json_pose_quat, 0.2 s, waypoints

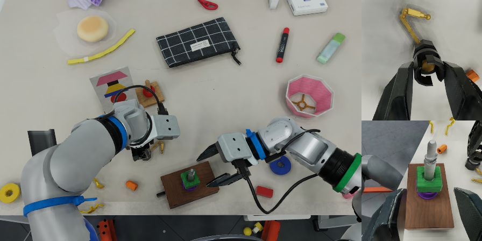R 231 -45 93, -16 85 -50, 98 19 0, 53. L 317 84 43, -2 -2 -100, -100 -9 2, 29. Camera 76 32 671, 43 -7 -90, -15 -99 0
{"right": {"position": [0.231, -0.045, 0.093], "rotation": [0.386, -0.552, -0.666, -0.320], "gripper": 0.053}, "left": {"position": [0.317, 0.084, 0.043], "rotation": [0.016, 0.739, -0.674, -0.001], "gripper": 0.029}}

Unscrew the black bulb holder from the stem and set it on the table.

{"right": {"gripper": 0.052}, "left": {"position": [0.315, 0.083, 0.043], "rotation": [0.019, 0.738, -0.674, 0.002], "gripper": 0.044}}
